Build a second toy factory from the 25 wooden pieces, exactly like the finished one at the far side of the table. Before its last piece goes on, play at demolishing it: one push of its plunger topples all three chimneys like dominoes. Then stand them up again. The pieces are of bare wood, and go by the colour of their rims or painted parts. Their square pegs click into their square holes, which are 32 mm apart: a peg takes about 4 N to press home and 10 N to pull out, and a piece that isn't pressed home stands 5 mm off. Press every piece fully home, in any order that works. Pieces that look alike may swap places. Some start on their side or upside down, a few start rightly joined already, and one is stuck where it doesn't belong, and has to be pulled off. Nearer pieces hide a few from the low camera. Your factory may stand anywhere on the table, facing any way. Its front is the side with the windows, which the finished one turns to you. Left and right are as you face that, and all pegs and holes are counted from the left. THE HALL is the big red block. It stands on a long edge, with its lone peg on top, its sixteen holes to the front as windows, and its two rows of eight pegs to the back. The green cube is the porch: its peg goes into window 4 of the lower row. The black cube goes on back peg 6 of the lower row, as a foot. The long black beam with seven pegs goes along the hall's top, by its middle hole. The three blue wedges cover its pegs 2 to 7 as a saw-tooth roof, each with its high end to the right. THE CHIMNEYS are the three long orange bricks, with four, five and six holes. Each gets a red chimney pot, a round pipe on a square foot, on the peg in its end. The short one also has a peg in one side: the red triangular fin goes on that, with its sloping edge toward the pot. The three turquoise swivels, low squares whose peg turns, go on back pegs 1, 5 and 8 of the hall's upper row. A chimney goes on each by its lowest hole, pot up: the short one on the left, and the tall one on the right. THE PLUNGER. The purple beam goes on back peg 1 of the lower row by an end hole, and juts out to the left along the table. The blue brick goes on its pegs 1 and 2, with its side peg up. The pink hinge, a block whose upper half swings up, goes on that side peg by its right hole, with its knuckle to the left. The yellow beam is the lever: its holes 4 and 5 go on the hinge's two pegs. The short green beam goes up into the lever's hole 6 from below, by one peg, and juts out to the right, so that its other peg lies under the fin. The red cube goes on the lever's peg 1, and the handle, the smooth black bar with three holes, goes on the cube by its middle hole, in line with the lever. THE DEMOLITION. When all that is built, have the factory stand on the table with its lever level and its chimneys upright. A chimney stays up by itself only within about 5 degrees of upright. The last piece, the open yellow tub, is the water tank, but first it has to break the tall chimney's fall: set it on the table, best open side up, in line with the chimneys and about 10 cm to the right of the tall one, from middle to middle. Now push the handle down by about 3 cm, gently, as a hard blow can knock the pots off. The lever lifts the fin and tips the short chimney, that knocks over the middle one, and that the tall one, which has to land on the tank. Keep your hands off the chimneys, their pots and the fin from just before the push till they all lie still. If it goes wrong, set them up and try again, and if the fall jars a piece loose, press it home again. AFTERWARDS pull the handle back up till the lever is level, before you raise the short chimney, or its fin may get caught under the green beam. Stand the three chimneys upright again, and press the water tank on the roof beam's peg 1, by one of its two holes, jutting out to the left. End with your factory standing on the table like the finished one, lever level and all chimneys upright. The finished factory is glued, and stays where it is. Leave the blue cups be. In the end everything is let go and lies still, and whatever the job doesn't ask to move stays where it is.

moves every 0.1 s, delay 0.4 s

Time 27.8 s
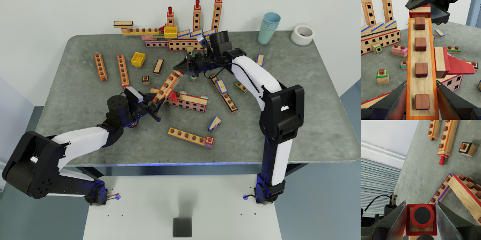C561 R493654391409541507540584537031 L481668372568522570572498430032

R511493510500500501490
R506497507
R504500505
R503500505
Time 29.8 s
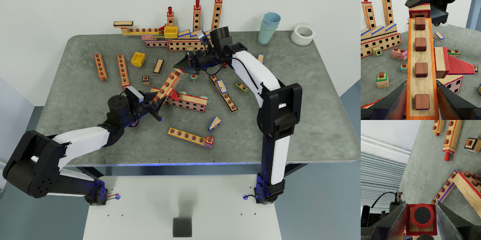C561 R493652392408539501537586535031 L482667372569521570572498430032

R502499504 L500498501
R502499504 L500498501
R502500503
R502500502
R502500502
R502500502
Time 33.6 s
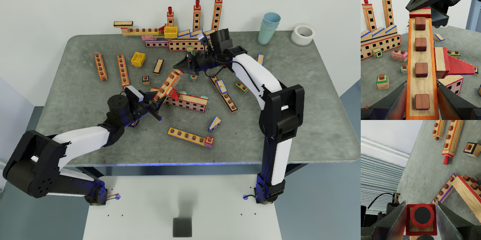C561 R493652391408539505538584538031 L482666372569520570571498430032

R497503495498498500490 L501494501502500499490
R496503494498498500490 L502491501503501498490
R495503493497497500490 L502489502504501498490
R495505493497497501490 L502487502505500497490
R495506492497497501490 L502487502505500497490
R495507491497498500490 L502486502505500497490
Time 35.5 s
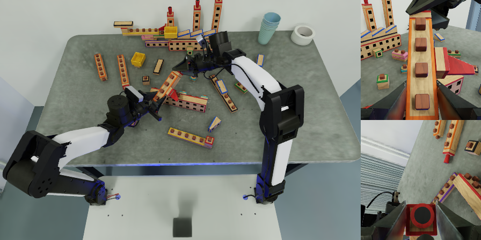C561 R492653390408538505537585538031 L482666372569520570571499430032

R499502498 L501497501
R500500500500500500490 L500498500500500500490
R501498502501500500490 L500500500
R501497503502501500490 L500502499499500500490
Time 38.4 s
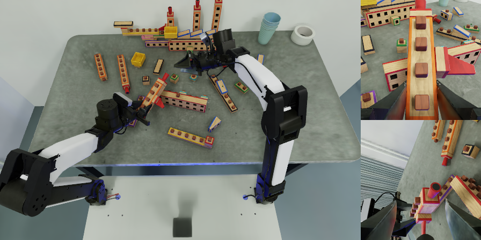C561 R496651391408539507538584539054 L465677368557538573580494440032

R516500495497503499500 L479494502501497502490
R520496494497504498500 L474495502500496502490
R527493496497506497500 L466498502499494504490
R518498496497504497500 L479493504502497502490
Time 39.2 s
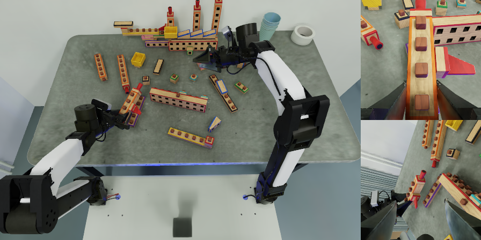C561 R513644391411542517545582534054 L441686364539556573590493457032

R506505496496502498500 L478495506502497503490
R499506497497500499500 L474497506501496504490
R499505497 L470499506500495505490
R499505497 L477497507502497504490
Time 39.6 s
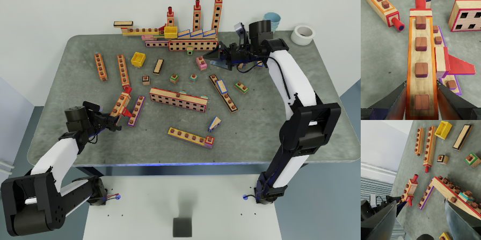C561 R522640391414545525551580531054 L431690362531563571593493465032

R499505497 L482498508504498503490
R499504497 L486499509504499503490
R499503498 L489498509505499503490
R499502499 L491496510505500503490
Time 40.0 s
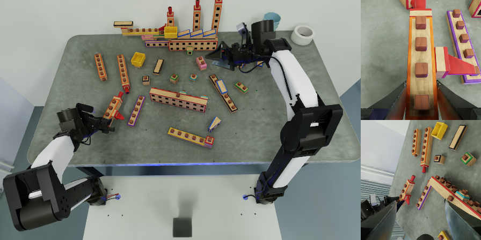C561 R523640391415546526552580529054 L422694360525569568596494471032

L491495511506499503490
L491494511506499503490
L491493511506499502490
L491493511505500502490
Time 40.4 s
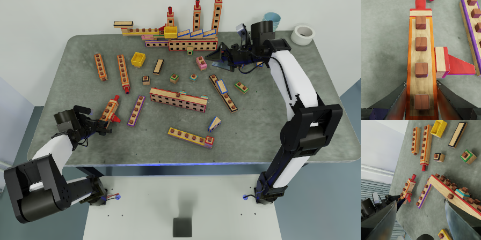C561 R523641390415547525552580528054 L417698359521572566596495474032

L491494510505500502490
L494492511506500502490
L496488512507501502490
L497488511507501502490
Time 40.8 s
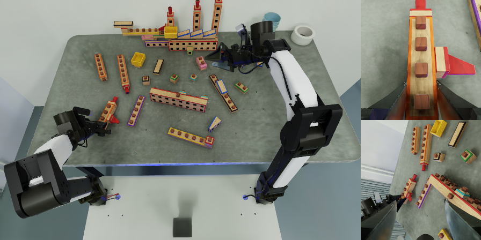C561 R523641390415547525552580528054 L415700359520573566597496476032

L497488511506501502490
L497488511506501502490
L497488511506501502490
L498490509506500501490
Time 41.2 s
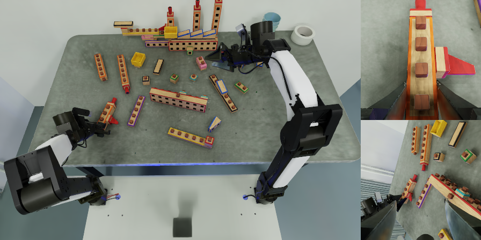C561 R523641390415547525552580528054 L414702358519573565597496476032

L499493506504500500490
L500496503
hold
hold
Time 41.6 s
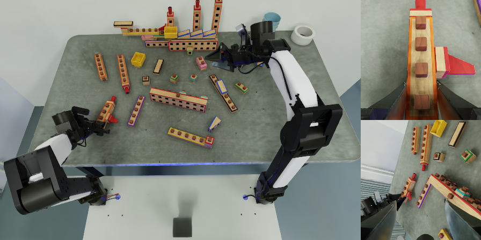C561 R523641390415547525552580528054 L413700360518572568597498476032

hold
hold
L500503501499500501490
L500506501
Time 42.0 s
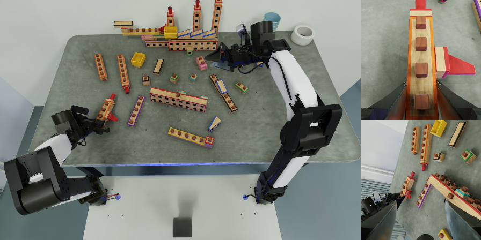C561 R523641390415547525552580528054 L413699361518570569597499476032

L499507500
L498508500498499502490
L499510500498499502490
L499510499
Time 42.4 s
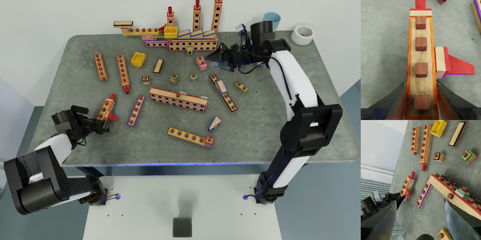C561 R523641390415547525552580528054 L413699361518570569597499476032

L499506499
L499503499
L498502499
L498502499
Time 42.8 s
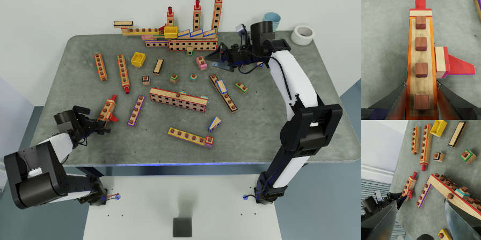C561 R523641390415547525553580528054 L414702362518571568597499475032

L499503499
L499502499
hold
hold
hold
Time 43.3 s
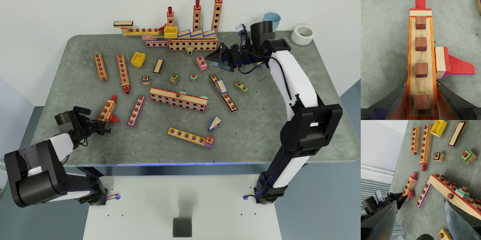C561 R523641390415547525553580528054 L413702362517571568597499476032

R503512491501497493530 L500501499499500500524
R506524482503494486530 L500501500499500500524
R508531477504492482518 L498487494499500500520
R508529477505492482500 L497473489
R506519484504494487500 L499476489
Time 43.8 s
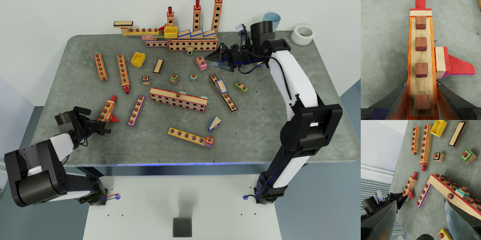C561 R523642390416548525553580528060 L413702362517571568597500476033

R506516486504495488500 L502477489
R506518485504495487500 L502472489
R506518484503495487500 L501467492
R507522482504494486500 L503483493
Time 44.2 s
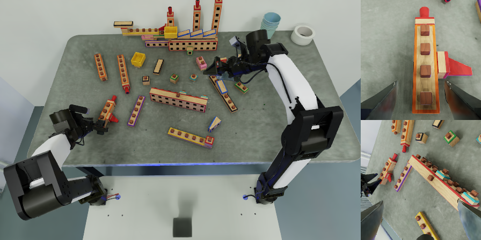C561 R525653382425563519565567536083 L412696360515571569597501477054

R509526479504493483500 L504496495
R509529478505492481500 L503501497
R510529478505492481500 L502499499
R510529478505492481500 L502499500
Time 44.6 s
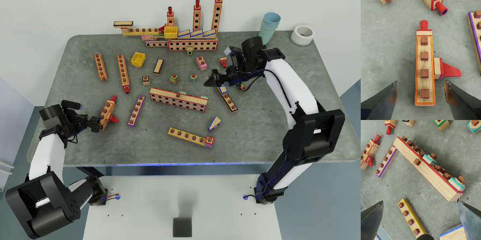C561 R527660376434573517572554543083 L411685358515571569597501477054

R510528479506492481500 L502499500
R509527481506492482500
R508524484505493484500
R506518489504495488500
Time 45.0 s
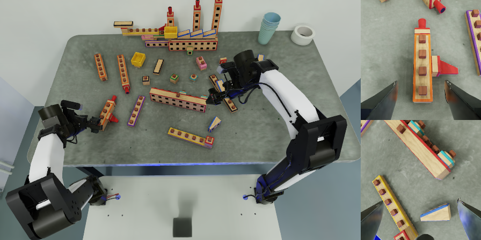C561 R531672367451586514577535554083 L412685357516572567597500477054

R504514493504497491500
R503512496504498494500
R502511497503498495500
R501509498502499496500
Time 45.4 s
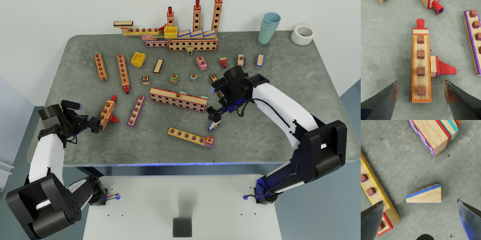C561 R534683359470594515576514563083 L412685357517572567597499476054

R500506499502499497500
R501506499501500498500
R501506498501500498500
R501506498501499497500
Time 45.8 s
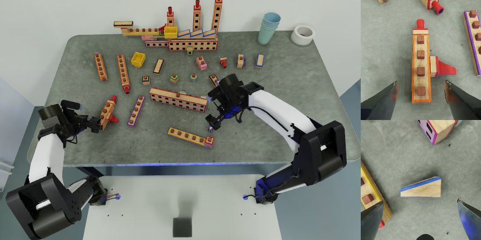C561 R535688357478596517574506567083 L412685357517572567597499476054

R500506498502499497500
R500503500
hold
R500498502
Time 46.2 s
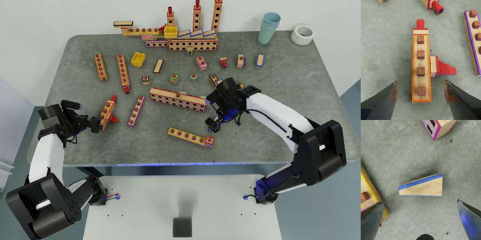C561 R536691356481597517573502568083 L412685357517572567597499476054

R500498501
hold
hold
hold
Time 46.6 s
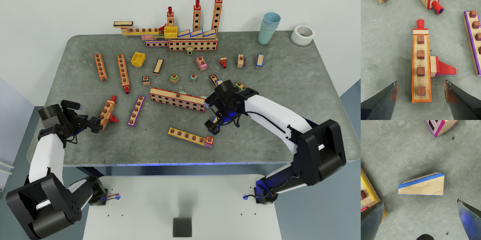C561 R536692355483597518573500569083 L412685357517572567597499476054

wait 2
R498510502
R497517504
R496520504
R497512503
R497510502
R497510502
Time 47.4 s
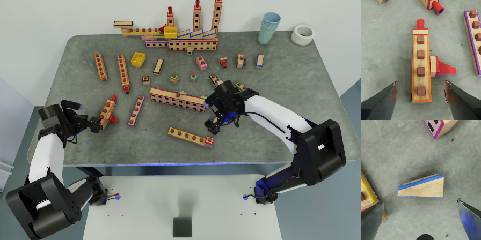C561 R536694356483597519573499569083 L412685357517572567597499476054

R497511501
R497509502499500501500
R498508502
R498508501
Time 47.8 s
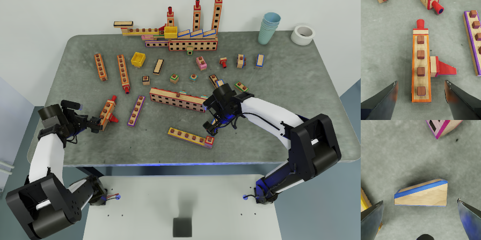C561 R535699357483597519572499569083 L412685357517572567597499476054

R497509500
R497507500
R498504499
R498502499
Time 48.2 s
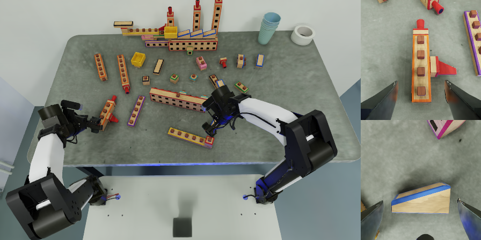C561 R534702357483597519573499569083 L412685357517572567597499476054

R498501498499499501460
R498501498500499501460
R498501498499499500460
R499501499499500500460
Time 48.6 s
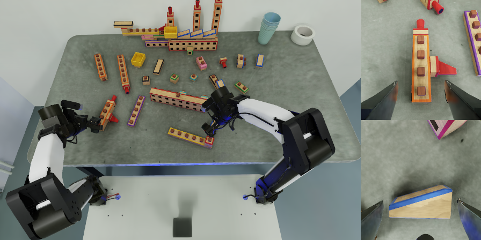C561 R534704358483597519573499569083 L412685357517572567597499476054

R499501499499500500460
R499501499500499500460
hold
hold
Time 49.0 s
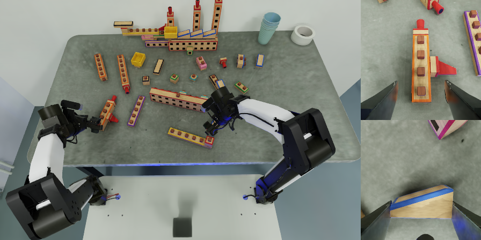C561 R534704358483597519572500569064 L412685357517572567597499476054

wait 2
R495486498499498503490 L513497499494499496500
R491472498499496505490 L525495499489498491500
R493471500499497504490 L522497498489497492500
R486476500499494508490 L523498496487496491500
R479481498497490511490 L529496496485495489500
R472481499498487515490 L534494496483495487500
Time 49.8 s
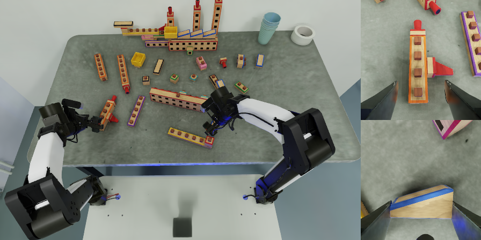C561 R533702357481597517571502570064 L415684357520573565597496475054

R471483499498487516490 L535495495482494487500
R471485499498487516490 L535495495481494487500
R471485500498487516490 L535495495481495487500
R471484500498487516490 L535494495482495486500
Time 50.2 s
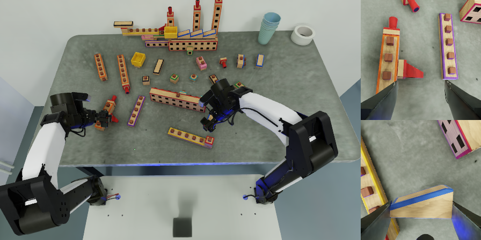C561 R526694356468594511564512576064 L426681357529579554596480479054

R471484500498487517490 L537493495482495486500
R471484499498487517490 L537493496482495486500
R470484499498486517490 L537493496482496486500
R470483499498486517490 L537493496482496487500
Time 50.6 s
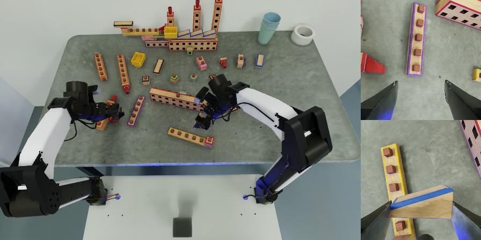C561 R515689355449586500547528584064 L440678356541583537591460489054

R471483498498486517490 L537492496482496487500
R471484497498487517490 L537492496481495487500
R471484497498487517490 L537492496481496487500
R482488499499492511490 L536493496482496487500
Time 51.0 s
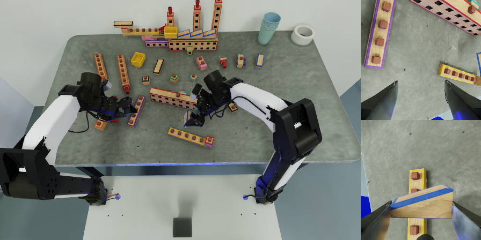C561 R504685354434574486526540588064 L454675356554581522583444503054

R493492500500496506490 L532494496484496489500
R500495501 L525496498488497492500
R500496502 L520499500492498494500
R501497502 L517502500494498496500
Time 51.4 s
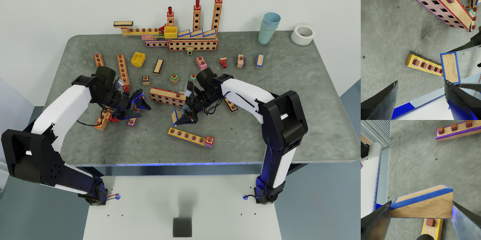C561 R494681353424559472504547588064 L468672355567574507572433519054

R501497502 L515503500495498497500
R501497502 L512504500496498498500
R500498501 L510504500496499498500
L509504500497499498500
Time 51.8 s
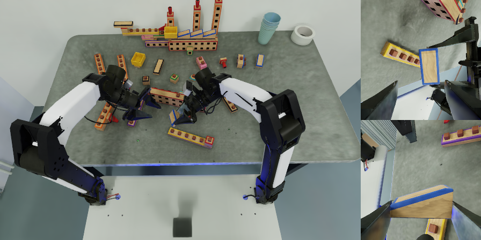C561 R493680352423557470501547588064 L478670355575566500563429530054

L508504499497499499500
L508504500497499499500
L508504500497499499500
L505504500
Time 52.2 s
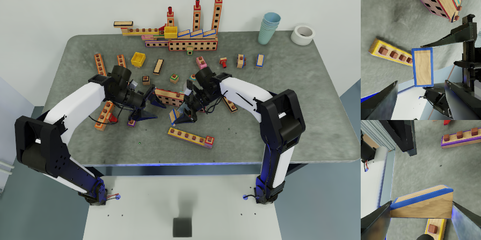C561 R493679353423556471501547588064 L482670355577563498560428534054

L502503500
L500504500
L500504499
L500503499
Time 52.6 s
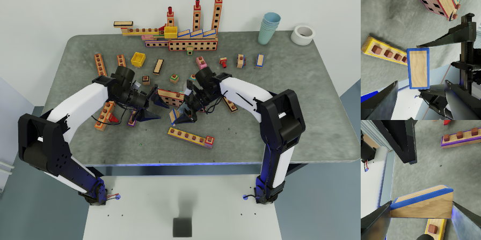C561 R493679353423556471501547588064 L485671355579561497558427536054

hold
hold
hold
L506507500
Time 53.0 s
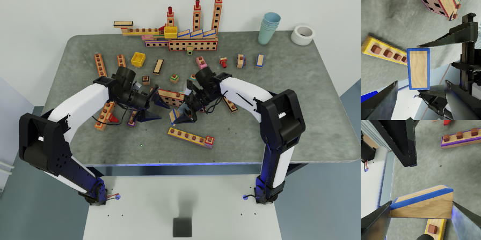C561 R493679353423556471501547588064 L485671354579561497558427537054

L512511500499500501500
L514512501
L509507501
L507506501
L507506501
L507506501
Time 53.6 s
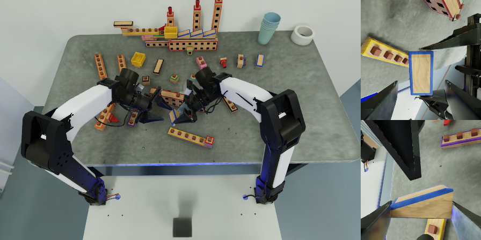C561 R493679353423556471501547588064 L488674354578562496559428537054

L506505501499499500500
L506505501
L506506500
L506505500
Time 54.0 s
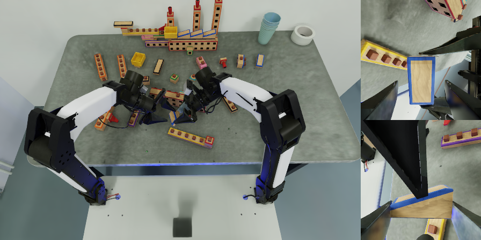C561 R493679353423556471501547588064 L490676354578562496559428538054

L504503501
L501501501
L500501501500500501460
L500500501500500501460
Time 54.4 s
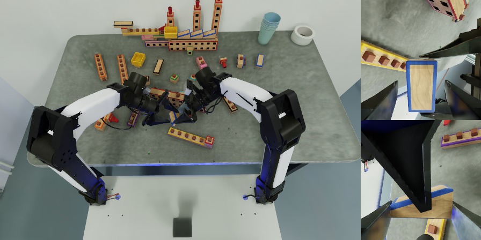C561 R493679353423556471501547588064 L493679354578562496558429539054

L500500500500500500460
L500500500500500500470
L500500500500500500470
L500500500500500500470
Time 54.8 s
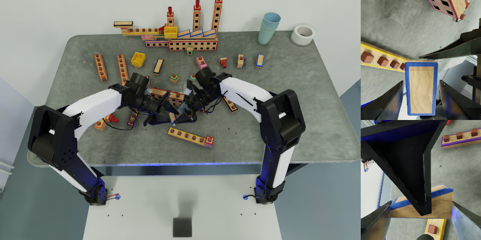C561 R493679353423556471501547588064 L494679354578562496559429539041

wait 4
R500500500500500499524 L491503499499495506490
R500500500500500499524 L482506497498490511490
R507487503500500499520 L476508496497487515490
R514474505 L477507496497487514490
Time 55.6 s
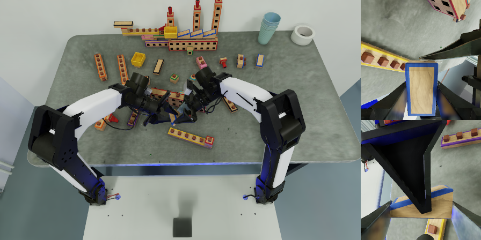C561 R493679353423556471501547588064 L494679354578562495559429539031

R513477504 L484505497498490510490
R510475501 L486505497498491509490
R509470500 L484505497498491510490
R509468501 L484505496498491510490
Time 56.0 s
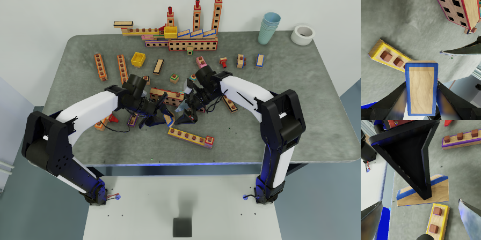C561 R493678353423556470500547588086 L489681353571570501562436545031

R506482499 L481506495497489512490
R503495497 L478507495497487513490
R501500498 L475507495497485515490
L474508495497485516490
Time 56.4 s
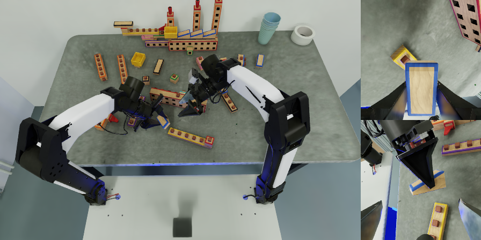C561 R498665355423557471501546589086 L483683352559580508564447555031

L474508494497485516490
L473508494497485516490
L473507494497485516490
L473507494497485516490
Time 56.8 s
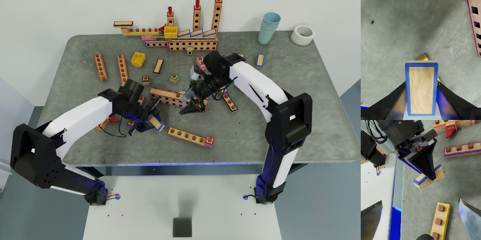C561 R499662355423557471501547588086 L476685350544589513563459566031

L473507494497485516490
L473506495498485516490
L473506494498485516490
L472506494497485516490
